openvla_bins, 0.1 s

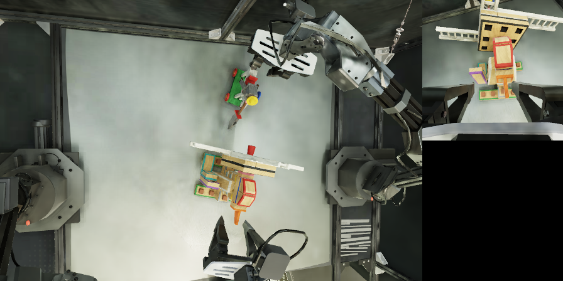R 128 -180 608, -24 -2 97, -92 -30 -23, 38. L 49 187 545, -5 -67 74, 91 28 31, 53. Camera 711, 24 3 -97

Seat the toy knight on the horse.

128 128 128 128 128 128 184 132 121 131 130 130 125 251
